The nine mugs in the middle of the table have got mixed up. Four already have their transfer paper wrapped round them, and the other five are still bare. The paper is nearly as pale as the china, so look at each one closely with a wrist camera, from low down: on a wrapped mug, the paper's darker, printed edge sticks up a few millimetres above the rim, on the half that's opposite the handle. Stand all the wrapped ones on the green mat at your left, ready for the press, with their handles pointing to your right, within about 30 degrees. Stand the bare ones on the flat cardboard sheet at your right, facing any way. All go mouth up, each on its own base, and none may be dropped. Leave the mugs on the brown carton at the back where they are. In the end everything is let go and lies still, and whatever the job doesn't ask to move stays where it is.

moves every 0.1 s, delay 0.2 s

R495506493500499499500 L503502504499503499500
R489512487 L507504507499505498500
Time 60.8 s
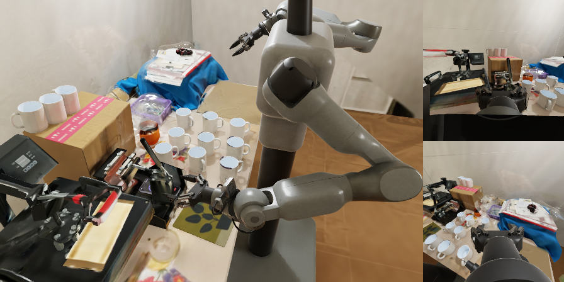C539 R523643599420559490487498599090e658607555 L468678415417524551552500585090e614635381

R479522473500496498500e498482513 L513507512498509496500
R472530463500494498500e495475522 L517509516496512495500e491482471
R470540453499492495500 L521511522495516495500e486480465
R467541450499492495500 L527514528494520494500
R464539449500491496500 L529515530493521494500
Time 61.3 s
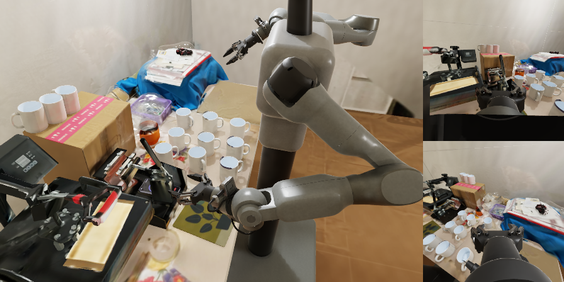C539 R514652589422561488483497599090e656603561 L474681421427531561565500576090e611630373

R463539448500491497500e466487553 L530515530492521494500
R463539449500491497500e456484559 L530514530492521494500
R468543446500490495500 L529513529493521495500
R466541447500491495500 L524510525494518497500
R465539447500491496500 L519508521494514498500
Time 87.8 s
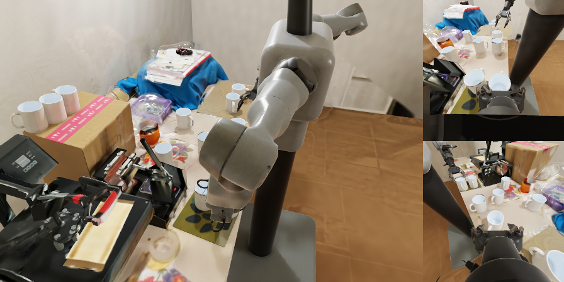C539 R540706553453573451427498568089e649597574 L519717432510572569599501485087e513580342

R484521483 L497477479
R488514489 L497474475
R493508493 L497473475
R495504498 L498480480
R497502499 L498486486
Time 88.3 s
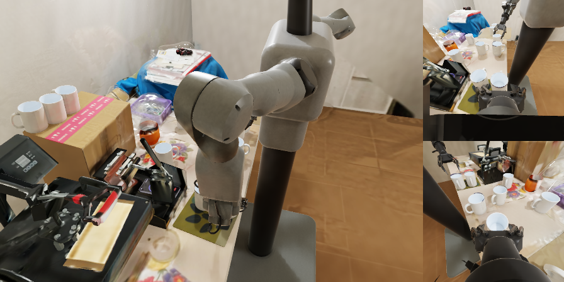C539 R533716545453573450426499568089e642603582 L517706423510572569599501485088e503565351

R498501501500500500460 L499493494e507491499
R499501501500500500460 L499498499e509498494
R499500501500500500460
R499500500500499500460
R499491500500499500460
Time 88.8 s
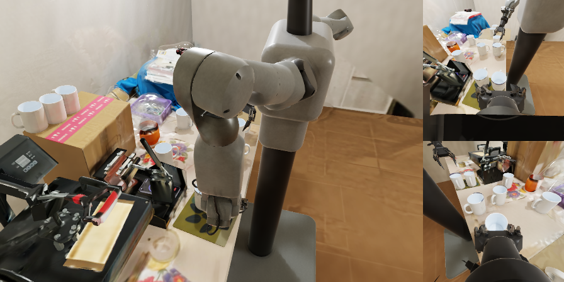C539 R532717545453573450427499568075e641604583 L516701418510572569599501485088e503557355

R499480500500500500460
R498473499 Le509501494
R499473499 Le510501493
R499483500
R498493500
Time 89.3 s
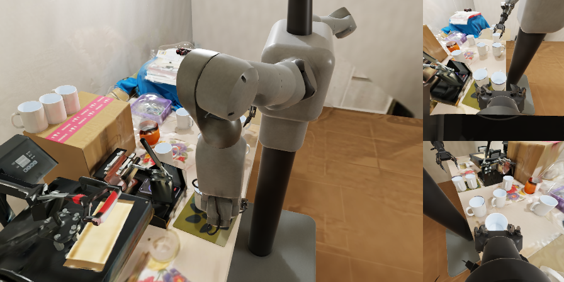C539 R533710545454573450426499567075e643602581 L516701418510572569599501485088e505557354

R499498499
R499498499
R499498499
R499498499
R499498499
hold
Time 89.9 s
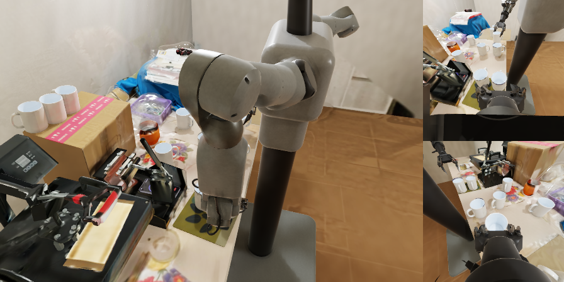C539 R532708545453573450426499568075e645601580 L516701418510572569599501485088e505557353

hold
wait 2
R504499508 L497498510499502500500
R509497516 L493496520499503500500
R518498535 L485492542500506501500
R524498546 L482493554499508501500
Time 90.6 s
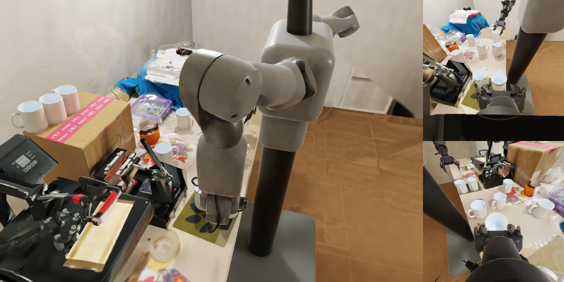C539 R533707546453572449426499567075e645600579 L516701420511573568599500484088e505558353

R528501558 L479492568500509501500
R529502562 L479495571500509501500
R528506565 L479495573501509501500e468544510
R526508565 L480497572500509501500e447527538
R522514559 L480500573499510502500
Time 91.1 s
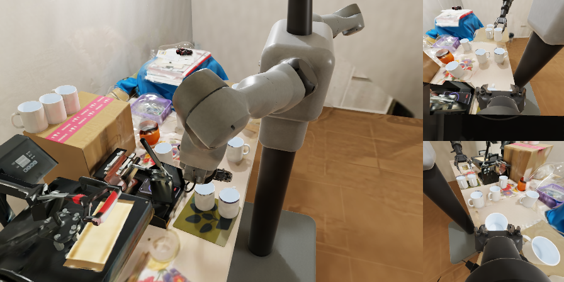C539 R545705570453572449425499567075e648597576 L506699449520575563595500470088e499568354

R517518555 L482501573499511502500
R512521539 L482503570499510501500
R508522528 L481504570499509502500
R502515513 L481505568499509502500
R500509506 L483506565499509502500e480517561
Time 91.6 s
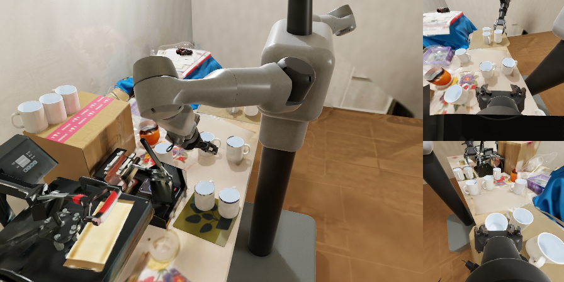C539 R555713595453573450426499568075e643600582 L496699485529577556589500454088e473575383

R498504502 L485506549499505502500e488516543
R499502502e501507498 L491505535500503501500
R499501502e501506497 L495504517
R499501502 L498501507
L500500502
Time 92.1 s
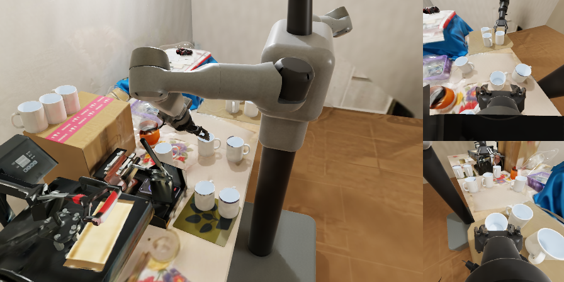C539 R555716596453573450426499567075e640602584 L490702508533579551583501444088e464581407

L501500502
L501500502
L501500502
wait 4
R500500501500500500515 L504507505
R500500501500500500515 L507515510
R503496504500500500513 L511523513
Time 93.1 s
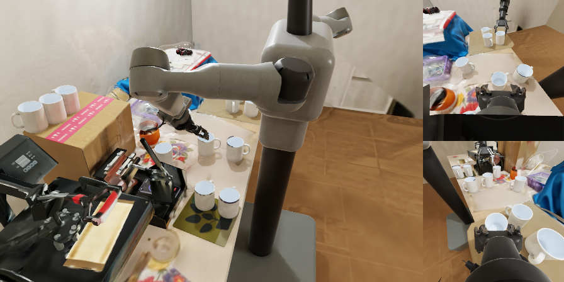C539 R555716597453573450426499567075e641603583 L490703510533579551583501444088e464582409

R506492505500500500505 L510527515
R512483511 L510526514
R517477515 L508522513
R519473519 L505515509e500518507
R520473519 L502510505e500513502
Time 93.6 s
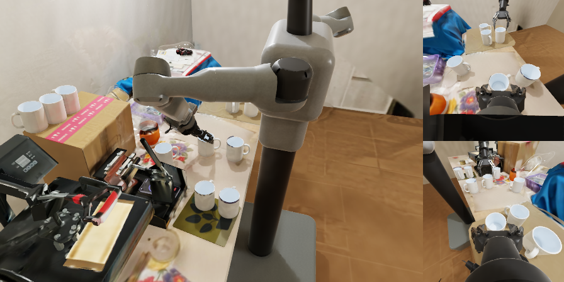C539 R558711600453572450426499567089e642601582 L495714517534579551583501444088e463591417

R516479515 L500505503
R512485511 L499503501
R507493505e498486504 L500501501500500500460
R504498502e496485506 L499501500500500500460
R504501498 L499500500500500500460
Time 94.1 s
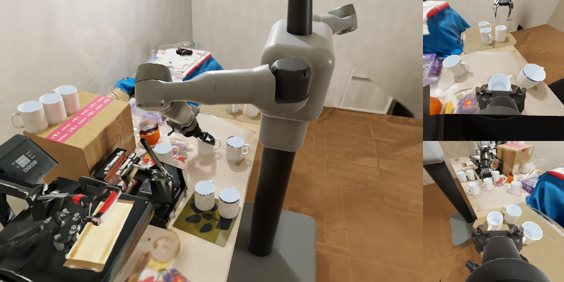C539 R564701607452572450427498568089e644598580 L496718519534579551583501444083e463595420

L499501499500500500460
L499491499500500500460
L499480499
Re496492504 L500473501
Re496491505 L500472503
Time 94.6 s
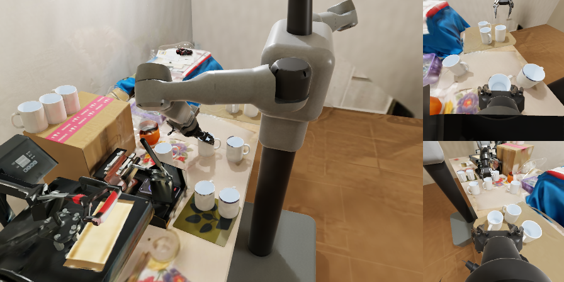C539 R565701608453573450427499568089e643594582 L496716519534579551583500444077e463595419

L501483501
L500492501e500500494
L500498500e500503495
L501498501
L501498500
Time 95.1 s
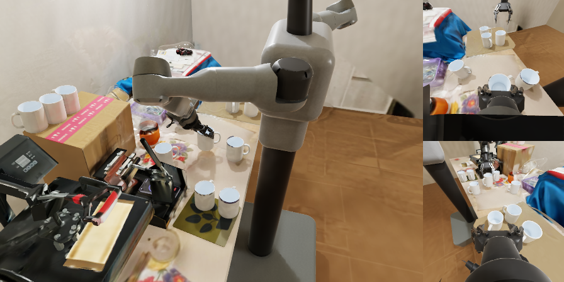C539 R565700607453573450426499567089e643593583 L496708519534579551583501444077e463590417

L500498501
hold
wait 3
R492500494500501500500 L500491495500497500490
R485500488500503499500 L500483490500494500490
R473500475501505499500 L502474476500490500490
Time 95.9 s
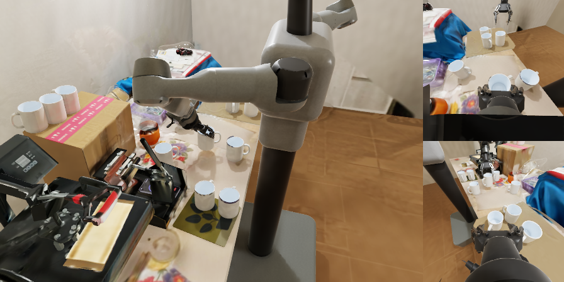C539 R565700607453573450426499568089e643592582 L496708519534579551583500445077e463589414

R465500466501507498500 L505468465501487500490
R457499456500507497500 L507470450501485499490
R454499454500508497500 L509476442501484499490
R453498450500507497500 L506483436500484499490
R454499450500507496500 L506485436501484498490
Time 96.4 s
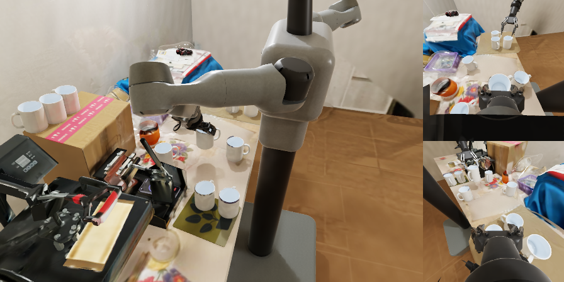C539 R547701593450576458436500577089e645591580 L495694502520578559594502466077e470583389

R453499448500507496500 L499488436501483499490e565504416
R451499447499506496500 L497490436501483499490e583513418
R451498446499506497500 L494491438501482499490
R451498447500506498500 L491492439501482499490
R452498445499506499500 L487491441501482499490
